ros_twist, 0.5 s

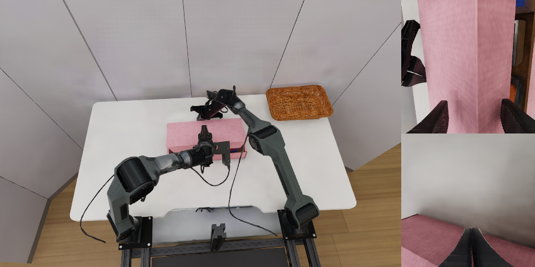R 483 27 59, 7 54 -84, 5 -84 -53, 0. L 313 1 134, 59 -6 -80, -81 -2 -59, 48. Camera -147 23 1051, 48 0 -88, -4 -100 -2

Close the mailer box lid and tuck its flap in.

right_twist: {linear: {x: 0.002, y: 0.000, z: -0.001}, angular: {x: 0.00, y: 0.00, z: 0.00}}
right_gripper: {position: 0.000}
left_twist: {linear: {x: -0.003, y: -0.001, z: -0.048}, angular: {x: -0.01, y: 0.14, z: -0.01}}
left_gripper: {position: 0.047}
